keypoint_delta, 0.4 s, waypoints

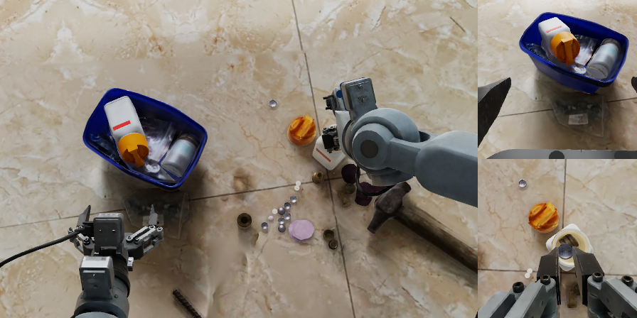R 172 1283 440, -10 93 36, 97 1 25, 14. L -193 1223 292, -1 59 81, 100 -1 1, 101. Camera 1436, 0 96 29, 100 0 0

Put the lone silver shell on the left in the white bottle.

R507507503506500502495499499
